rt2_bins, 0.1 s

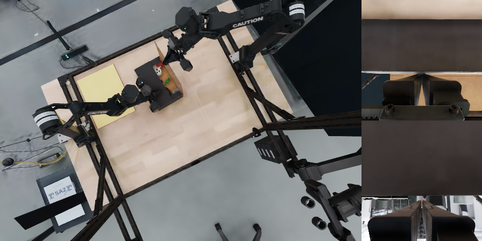R 112 -67 215, -7 86 -50, -100 -8 0, 0. L 58 11 61, 7 -88 -46, 100 9 -1, 0. Camera -201 4 871, 8 -3 -100, -43 -90 -1

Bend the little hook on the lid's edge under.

0 128 127 128 128 128 128 255 128 128 128 128 128 128 255
